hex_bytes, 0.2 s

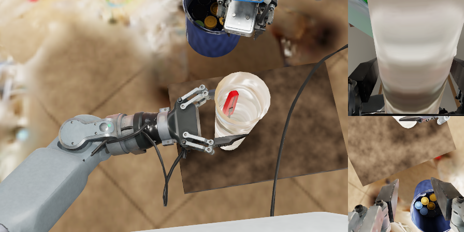R 116 837 367, 4 98 -17, -98 7 18, 43. L 118 886 239, 95 -29 9, -8 5 100, 76. Camera 1205, 0 97 26, 100 0 0

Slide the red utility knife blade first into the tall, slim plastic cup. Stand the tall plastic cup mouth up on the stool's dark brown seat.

8058007FE8008008009128338168037F07AF96FA7B
